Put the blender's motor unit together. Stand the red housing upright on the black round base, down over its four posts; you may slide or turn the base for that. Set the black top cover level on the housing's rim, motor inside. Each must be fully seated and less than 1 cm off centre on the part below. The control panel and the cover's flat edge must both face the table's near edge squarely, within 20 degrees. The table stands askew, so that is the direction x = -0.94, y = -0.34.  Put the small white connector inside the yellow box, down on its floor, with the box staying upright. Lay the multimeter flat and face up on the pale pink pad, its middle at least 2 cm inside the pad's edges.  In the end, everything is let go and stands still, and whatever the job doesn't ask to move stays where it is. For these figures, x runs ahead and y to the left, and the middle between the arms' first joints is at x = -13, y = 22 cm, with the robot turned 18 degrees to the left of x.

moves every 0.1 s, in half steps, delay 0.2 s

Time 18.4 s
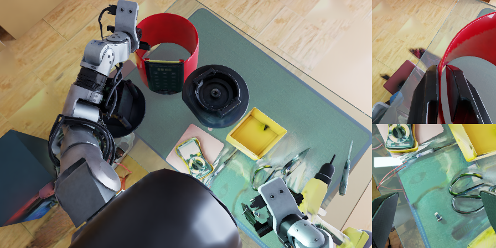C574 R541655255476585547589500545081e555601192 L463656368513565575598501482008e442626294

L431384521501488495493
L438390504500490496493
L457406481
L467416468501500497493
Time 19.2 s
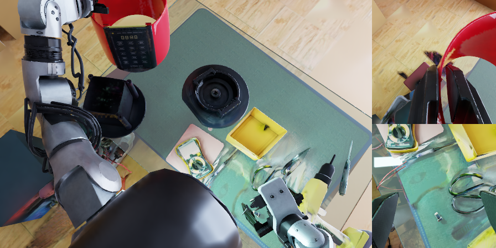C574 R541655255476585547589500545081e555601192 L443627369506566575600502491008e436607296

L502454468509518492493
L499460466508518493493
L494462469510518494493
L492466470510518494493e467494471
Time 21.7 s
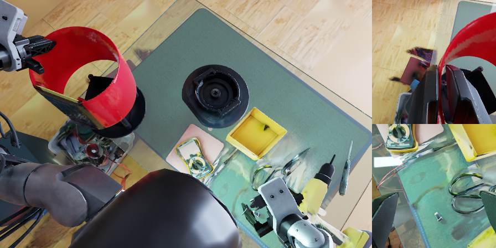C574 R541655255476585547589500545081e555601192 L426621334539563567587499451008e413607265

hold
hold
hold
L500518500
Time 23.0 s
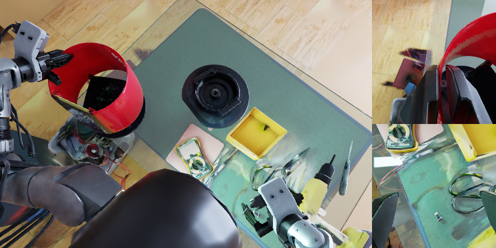C574 R541655255476585547589500545081e555601192 L429639336546561564583496444008e415616263

L505552501502508503493
L505542501
L502528499498502504493
L498520497
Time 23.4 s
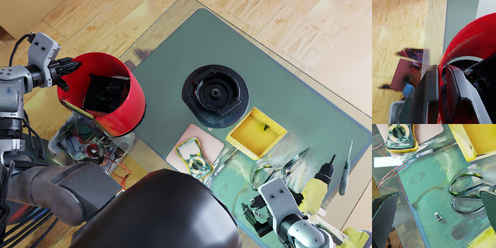C574 R541655255476585547589500545081e555601192 L429649336550561562580497439008e416620264

L499510498498500504527
L500504500499502503527
L500504500499500503519
L500502500
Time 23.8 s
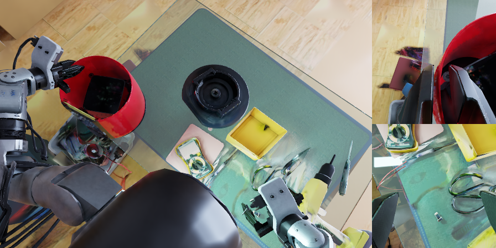C574 R541655255476585547589500545081e555601192 L429652336550562561579497439023e417621264

hold
hold
L502504499
L502506499
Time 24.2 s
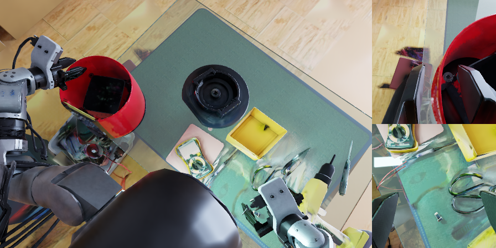C574 R541655255476585547589500545081e555601192 L429651336549561561579497439033e417621264

L502504499
L502504499
hold
hold
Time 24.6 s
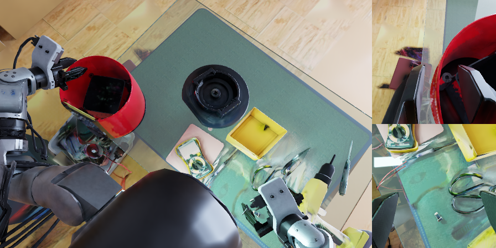C574 R541655255476585547589500545081e555601192 L429651336550562561579497439033e417621264

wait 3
L497476495
L492454491
L490432487
L495422487
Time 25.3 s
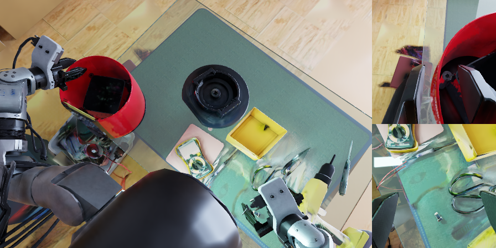C574 R541655255476585547589500545081e555601192 L428650336548563561579498439033e416620264

L511436491
L528450496501502495500
L566470498501508495500
L593484497501510497500
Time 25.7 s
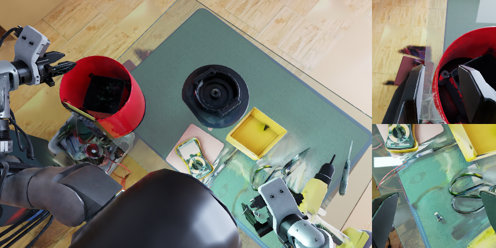C574 R541655255476585547589500545081e555601192 L428639334548563561579498439033e414616263

L628500497501516497500
L647512498499520498500
L653522497499522498494
L649528497497520499494
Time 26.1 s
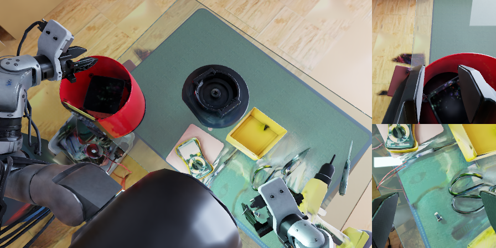C574 R541655255476585547589500545081e555601192 L445636335553561559575499434033e416618267

L642532494497518499494
L635532493496518500500
L635530489497514499500
L634528487498512501500
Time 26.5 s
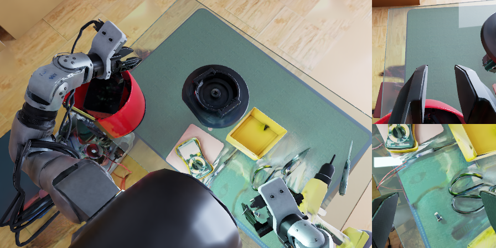C574 R541655255476585547589500545081e555601192 L471639336561558554567499426027e424624278

L631528479497508499500
L627528475498508501500
L610528475497506499500
L595524480500506500500
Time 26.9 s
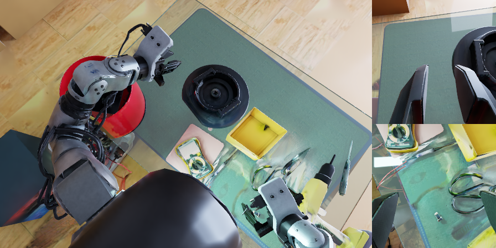C574 R541655255476585547589500545081e555601192 L495641335565556552563499422026e437630287

L565520488e537508511
L542510496e520500507
L522502499
L517496497
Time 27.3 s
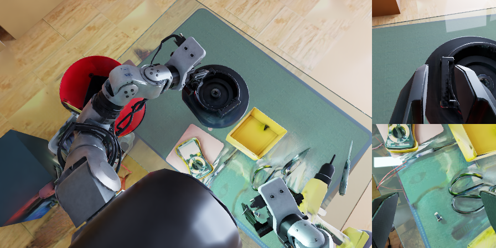C574 R541655255476585547589500545081e555601192 L510646331566556549560499420026e447634290

L511494496
L511492496
L510492497
L510492497
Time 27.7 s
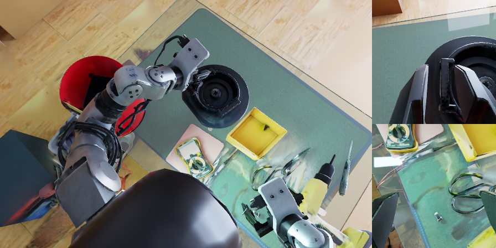C574 R541655255476585547589500545081e555601192 L511647332565557550561500421026e448634291

L508494498
L506496499
hold
hold
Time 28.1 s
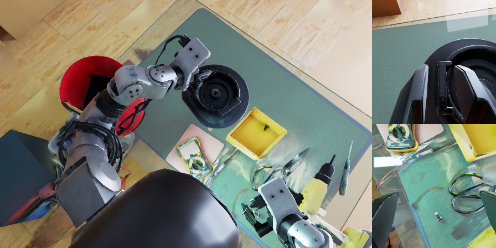C574 R541655255476585547589500545081e555601192 L512646331566556550560499420026e448633291

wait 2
L501512502501500497500
L504524502
L501536506
L502538508504500500500
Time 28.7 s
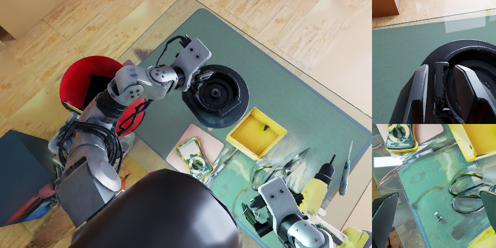C574 R541655255476585547589500545081e555601192 L512647331567556549560498420026e448634291

L501542509504500500493
L501540509504500500493
L500534507503498501489
L499530505503498501492
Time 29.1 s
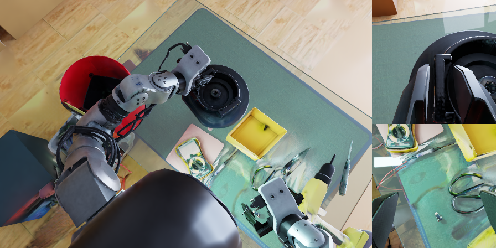C574 R541655255476585547589500545081e555601192 L513654331568555548559497420021e446636288

L498518504501500502494
L498512501
L496512498499500505488
L495512496500500504488
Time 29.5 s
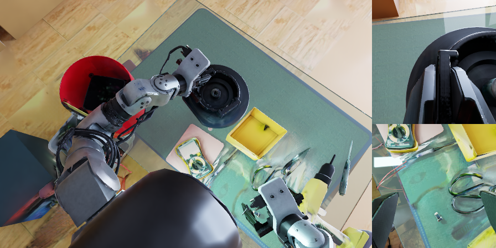C574 R541655255476585547589500545081e555601192 L514656333569553550560497420012e446637287

L495508496499500505490
L495504496499500505490
L500492493503500505490
L506480490507500505490
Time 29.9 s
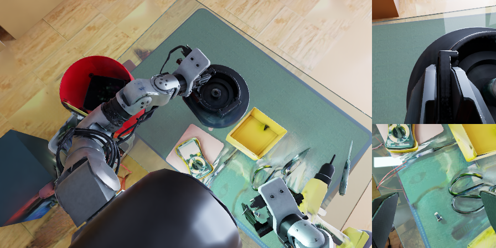C574 R541655255476585547589500545081e555601192 L514656333569553550560498420011e446637287

L512474484513502506490
L518472483516502507490
L523468480520500507490
L526466480522500506490
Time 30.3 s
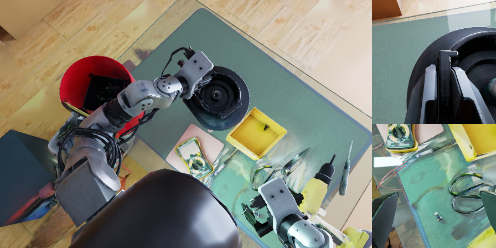C574 R541655255476585547589500545081e555601192 L514655331566555552560504420011e448637287

L525462483520500502490
L522458487519500501490
L517450493515500498490
L514444496511500496490
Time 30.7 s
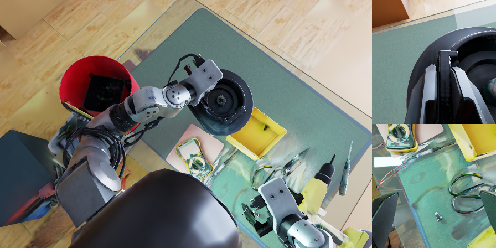C574 R541655255476585547589500545081e555601192 L517654327562554557559515421011e451638288

L512434500509500492490
L512422505507500489490
L512410509507498484490
L512406509509498483490
